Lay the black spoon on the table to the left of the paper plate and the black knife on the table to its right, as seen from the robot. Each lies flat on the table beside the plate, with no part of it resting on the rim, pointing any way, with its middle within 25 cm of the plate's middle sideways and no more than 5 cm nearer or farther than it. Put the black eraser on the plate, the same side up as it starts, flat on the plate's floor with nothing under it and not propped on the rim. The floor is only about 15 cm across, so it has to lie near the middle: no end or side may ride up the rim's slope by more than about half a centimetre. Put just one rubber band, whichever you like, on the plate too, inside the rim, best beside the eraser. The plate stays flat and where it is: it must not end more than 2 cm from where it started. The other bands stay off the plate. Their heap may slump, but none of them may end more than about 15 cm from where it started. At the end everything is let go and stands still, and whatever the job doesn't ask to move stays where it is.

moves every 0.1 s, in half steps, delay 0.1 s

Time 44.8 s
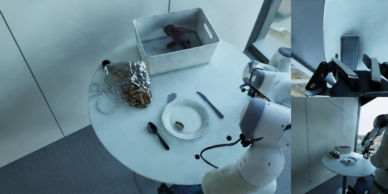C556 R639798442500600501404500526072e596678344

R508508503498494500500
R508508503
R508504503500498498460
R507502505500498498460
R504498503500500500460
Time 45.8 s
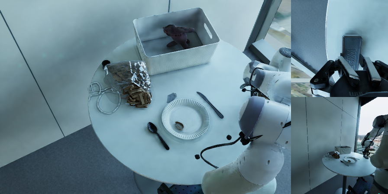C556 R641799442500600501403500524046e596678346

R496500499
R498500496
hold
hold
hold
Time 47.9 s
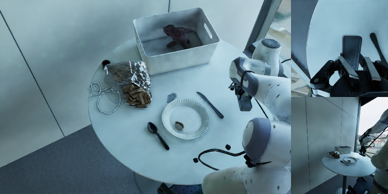C556 R616785438499600498400499496046e596677329

R410496461504468498490
R412496461506468497490
R414498461506466497490
R414498459505466495490
R414498461503466496490
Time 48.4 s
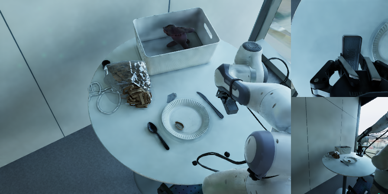C556 R598785434498600498402498479046e596677323

R414498463503468496490
R414498463504468498490
R417500464504468498490
R414500463504468498490
R413500463504468499490
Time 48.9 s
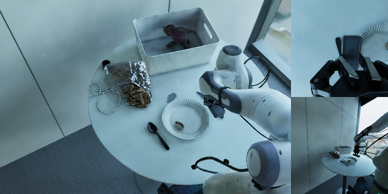C556 R580785430500600498408499461046e597678319

R411498463504468499490
R411498465504470501490
R411500465504470501490
R415510467502470502490
R423516470502472502490
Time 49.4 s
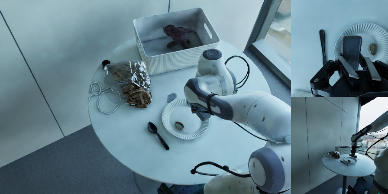C556 R563785425501600499417500444046e598678318

R443518477502478502490
R462530485504480501490
R475540493504484503490
R482546498504484503490
R484544500504486503490
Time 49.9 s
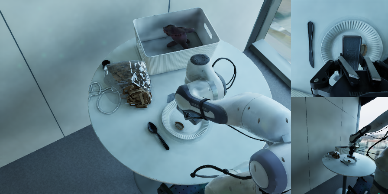C556 R554788421501600498424500435046e597678320

R486536500504488501490
R490530501504492501490
R492528501504494503490
R494528503504496503490
R496528502504496503490
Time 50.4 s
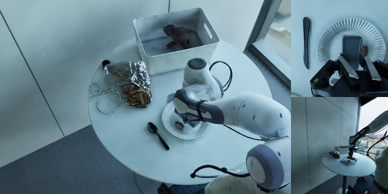C556 R552793421501600498427500431046e596677323

R496528502504496503490
R496522502504496503490
R496516502504496503490
R498510502504496503490
R498508502504498503490
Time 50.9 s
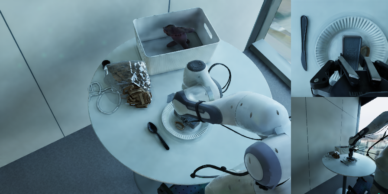C556 R552796421501600498428500431046e595677324

R498506500
R500504500
R502502500
hold
hold
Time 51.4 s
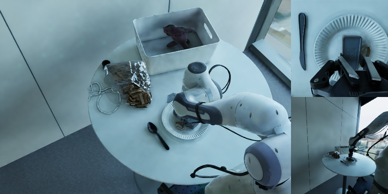C556 R552797421500600500428500430046e595677324

hold
R500496498
hold
hold
hold
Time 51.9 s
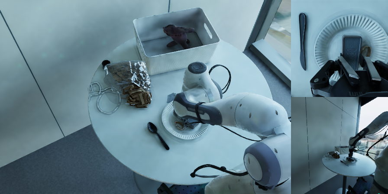C556 R552797421500600500428500430046e595677324

hold
hold
hold
hold
hold
R500500498500500500520
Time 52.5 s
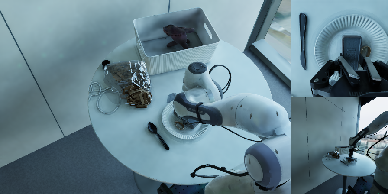C556 R552797421500600500428500430046e595677323

R500500498500500500520
R500500500500500500520
R500500500500500500513
hold
hold
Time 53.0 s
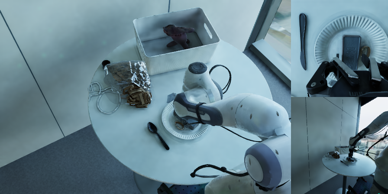C556 R552796421500600500428500430066e595677323

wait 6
R500478500
R500454500
R500418500500500498522
R500386502500500498522
R498372502500500500519
R498372502500500500509
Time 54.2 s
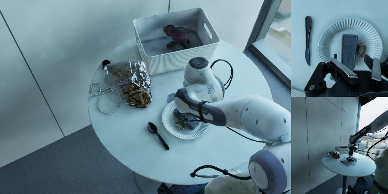C556 R552786421500600500429500430082e598678318

R498388500
R496404501
R496438502
R495466505
R495488505
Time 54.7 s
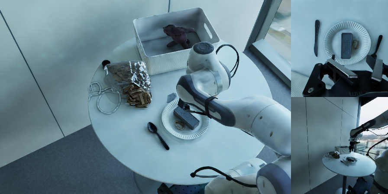C556 R552768420500600502428501430087e601680312

R494496503
R494498503
R495498505
R495498505
R495498507
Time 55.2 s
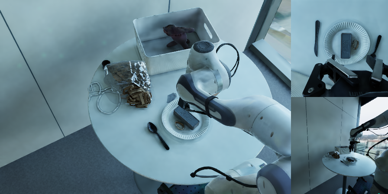C556 R552767420500600501428500430087e601680312

R497500506
R499500504
hold
hold
hold
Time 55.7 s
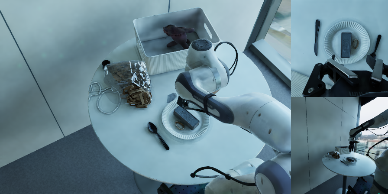C556 R552767421500600500428500430087e600679313

hold
hold
hold
hold
hold
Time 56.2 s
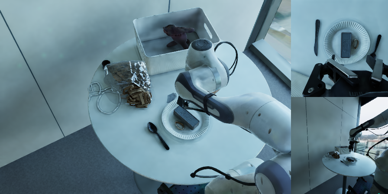C556 R552767421500600500429500430087e600679313

hold
hold
hold
hold
hold
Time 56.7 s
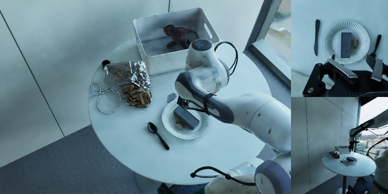C556 R552767421500600500429500430087e600679313

hold
hold
hold
hold
hold
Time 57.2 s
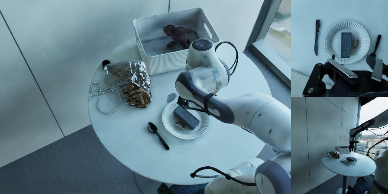C556 R552767421500600500428500430087e600679313

done
